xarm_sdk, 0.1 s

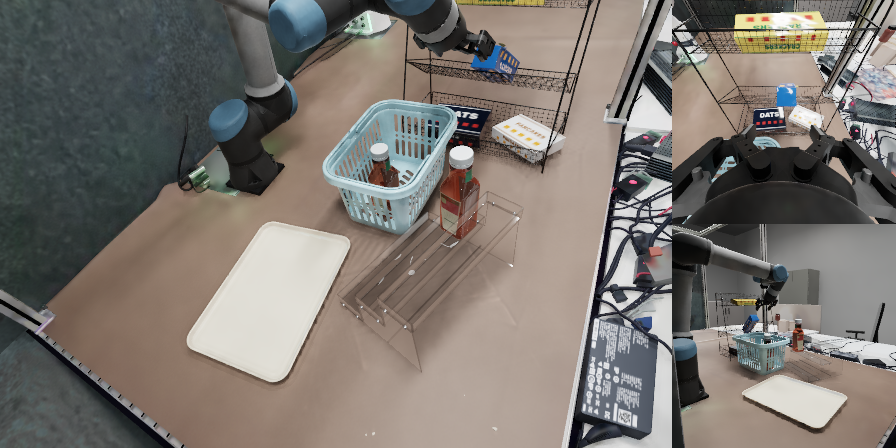R 577 174 336, 8 70 -71, 99 -12 0, 85. Camera 800 -594 724, -46 51 -73, 85 48 -20
arm.set_servo_cartesian([577.1, 173.6, 335.7, -179.7, -44.7, 82.8])
arm.set_gripper_position(848)

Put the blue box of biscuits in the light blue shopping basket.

arm.set_servo_cartesian([598.0, 229.7, 320.6, -179.8, -52.0, 83.3])
arm.set_gripper_position(850)
